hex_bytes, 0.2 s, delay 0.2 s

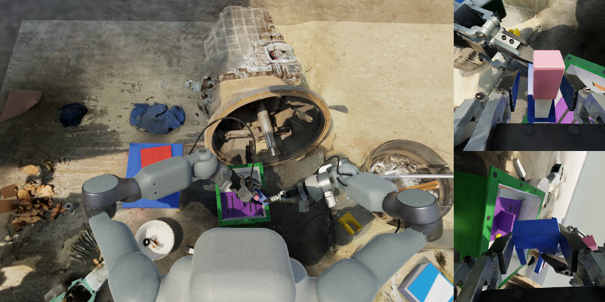R 146 1339 340, -89 42 -18, -34 -88 -33, 52. L 131 1328 344, 75 61 -26, -61 48 -63, 45. Camera 1583, -1 93 38, 100 1 0

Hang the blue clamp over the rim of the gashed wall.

800800800800800800E3A80780382C8008008008DA
